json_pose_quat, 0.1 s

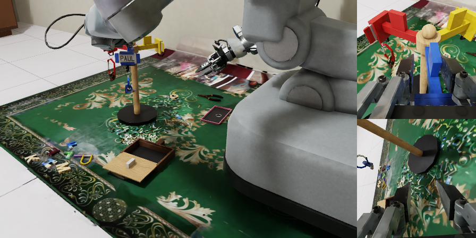R 343 -134 190, 63 57 -53, 5 -71 -70, 35. L 519 98 330, 45 -76 -47, -86 -52 0, 32. Camera -365 993 696, 51 -71 -48, -81 -58 -1
{"right": {"position": [0.343, -0.134, 0.190], "rotation": [0.366, -0.867, 0.108, -0.320], "gripper": 0.035}, "left": {"position": [0.519, 0.098, 0.330], "rotation": [0.256, 0.746, -0.420, 0.449], "gripper": 0.032}}

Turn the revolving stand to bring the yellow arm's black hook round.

{"right": {"position": [0.320, -0.139, 0.170], "rotation": [0.314, -0.898, 0.061, -0.301], "gripper": 0.034}, "left": {"position": [0.533, 0.104, 0.328], "rotation": [0.266, 0.731, -0.445, 0.443]}}
